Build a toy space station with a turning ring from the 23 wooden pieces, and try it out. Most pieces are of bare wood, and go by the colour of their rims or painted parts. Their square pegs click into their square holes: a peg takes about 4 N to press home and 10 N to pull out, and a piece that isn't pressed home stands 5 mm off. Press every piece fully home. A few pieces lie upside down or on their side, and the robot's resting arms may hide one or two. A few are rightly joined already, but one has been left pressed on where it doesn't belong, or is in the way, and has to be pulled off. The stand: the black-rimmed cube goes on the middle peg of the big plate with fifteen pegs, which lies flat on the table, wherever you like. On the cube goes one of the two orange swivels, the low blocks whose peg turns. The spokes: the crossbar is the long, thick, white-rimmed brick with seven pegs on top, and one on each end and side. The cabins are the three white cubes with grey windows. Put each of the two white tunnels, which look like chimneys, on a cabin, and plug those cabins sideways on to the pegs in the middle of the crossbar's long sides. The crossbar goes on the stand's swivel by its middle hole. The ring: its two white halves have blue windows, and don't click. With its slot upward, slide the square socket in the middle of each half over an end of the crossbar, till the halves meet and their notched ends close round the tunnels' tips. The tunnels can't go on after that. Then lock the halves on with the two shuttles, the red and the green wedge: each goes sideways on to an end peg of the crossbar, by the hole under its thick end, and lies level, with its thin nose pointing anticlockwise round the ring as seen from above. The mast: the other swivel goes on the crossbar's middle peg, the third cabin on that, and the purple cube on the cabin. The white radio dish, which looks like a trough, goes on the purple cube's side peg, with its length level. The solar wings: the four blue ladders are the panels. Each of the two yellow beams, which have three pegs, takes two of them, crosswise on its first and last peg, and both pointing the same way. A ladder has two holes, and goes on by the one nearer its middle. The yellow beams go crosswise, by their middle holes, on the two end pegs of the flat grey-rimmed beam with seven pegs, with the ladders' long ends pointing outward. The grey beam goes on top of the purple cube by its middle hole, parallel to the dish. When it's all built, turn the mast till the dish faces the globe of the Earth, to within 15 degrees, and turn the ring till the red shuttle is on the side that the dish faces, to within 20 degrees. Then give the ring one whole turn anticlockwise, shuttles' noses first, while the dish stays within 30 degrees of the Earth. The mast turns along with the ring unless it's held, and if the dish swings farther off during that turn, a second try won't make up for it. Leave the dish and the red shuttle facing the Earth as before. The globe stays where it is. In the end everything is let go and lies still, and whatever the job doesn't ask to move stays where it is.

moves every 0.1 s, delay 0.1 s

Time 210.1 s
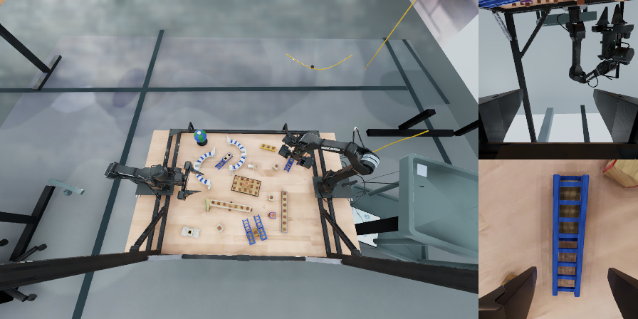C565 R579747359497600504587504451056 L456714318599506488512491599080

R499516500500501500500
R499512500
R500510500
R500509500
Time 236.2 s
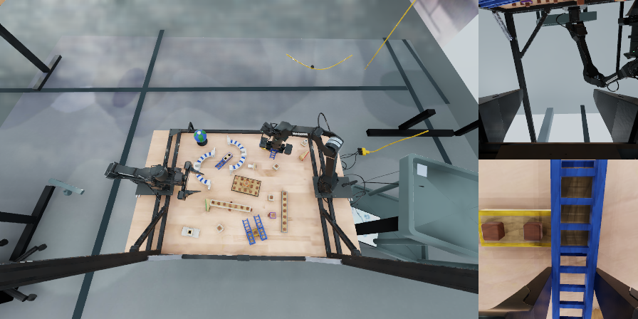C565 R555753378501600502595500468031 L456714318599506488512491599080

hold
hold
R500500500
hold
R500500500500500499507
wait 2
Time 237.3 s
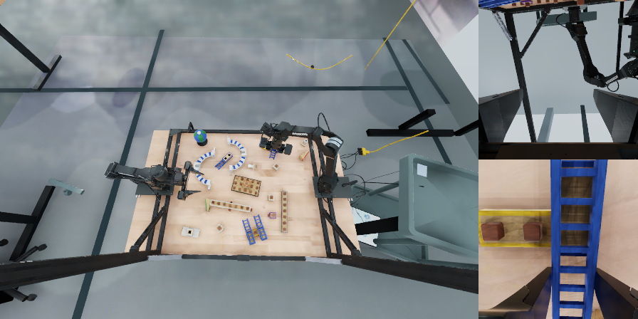C565 R555753378501600502595499468033 L456714318599506488512491599080

R500499500500500500508
hold
hold
hold
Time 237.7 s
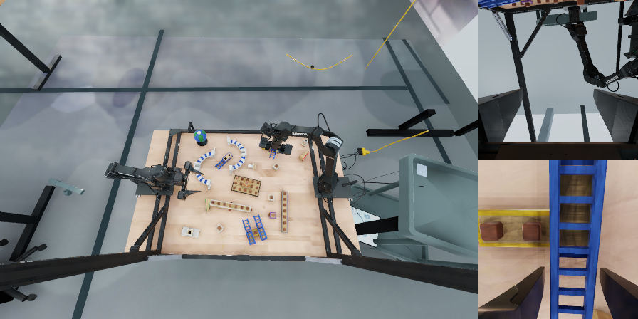C565 R555753378501600501595499468042 L456714318599506488512491599080

R501500505
R503500510500500501500
R503500507
R502500506
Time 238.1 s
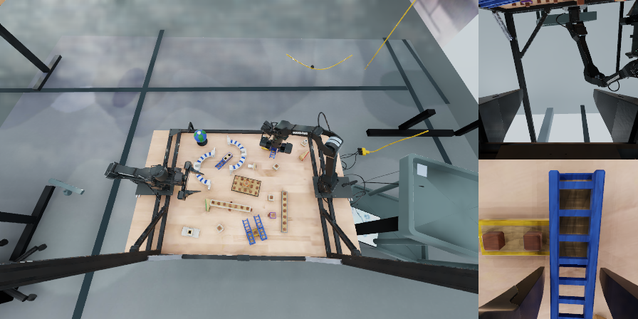C565 R556753380501600502595500468042 L456714318599506488512491599080

R502500507
R502500508499501501500
R502501504
R501500504
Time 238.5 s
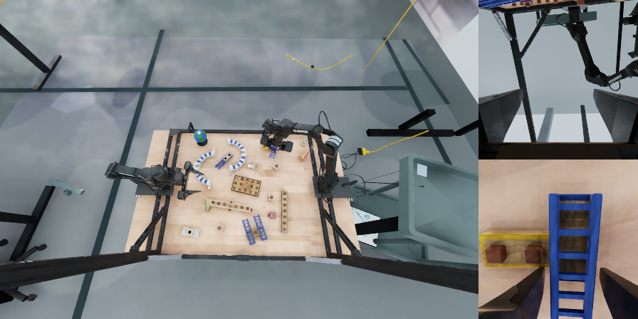C565 R557753383500600501594500467042 L456714318599506488512491599080

R501500504
R502500504
R502500504
R501500505
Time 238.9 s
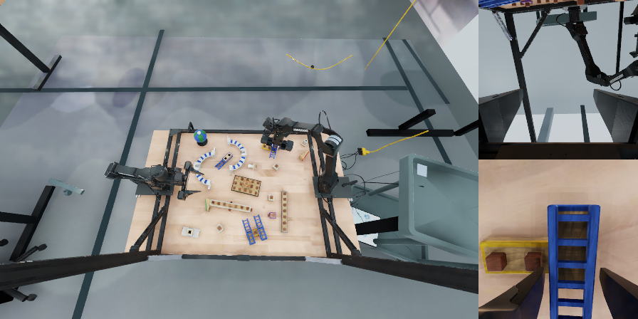C565 R557753385500600501594501467042 L456714318599506488512491599080

R501500504
hold
hold
R500500499500500501460
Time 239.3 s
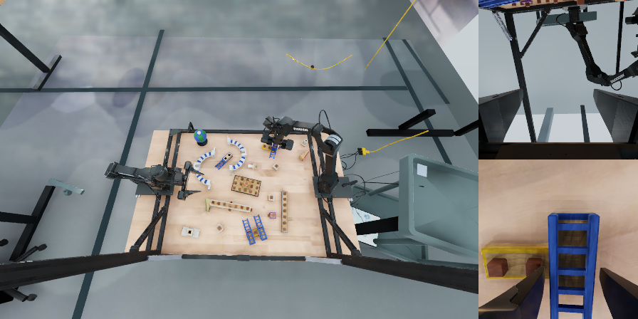C565 R558753386500600501594500467042 L456714318599506488512491599080

R500501499500500501460
R500500500500500501470
R500500500500500500470
R500500500500500500470
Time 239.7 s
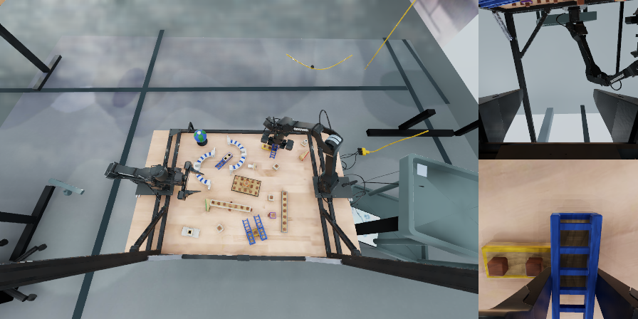C565 R558753386499600501594501467031 L456714318599506488512491599080

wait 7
R500502500
R501504500
R501504499
R501504499499500499490
R501505499
R500504499
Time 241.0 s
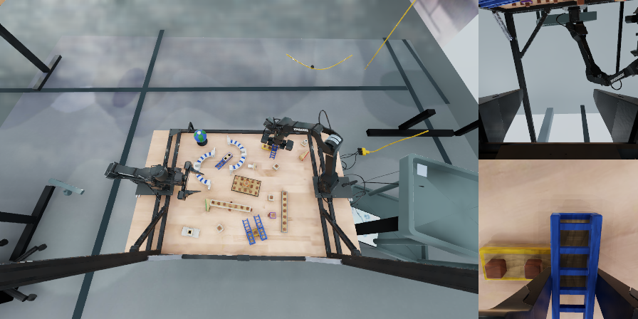C565 R558754386499600501594501467031 L456714318599506488512491599080

R501505498
R502506498499500499490
R500500500500500500490
hold
